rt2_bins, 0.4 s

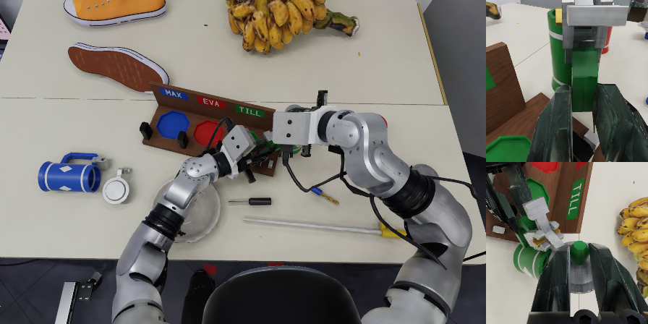R 378 -74 176, 57 43 -70, 79 -6 61, 15. L 367 -45 85, 40 -89 -19, -91 -41 2, 14. Camera 79 30 678, 39 -2 -92, -5 -100 0

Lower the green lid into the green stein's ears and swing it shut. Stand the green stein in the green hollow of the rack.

0 132 120 124 175 151 131 255 128 129 127 129 128 129 255
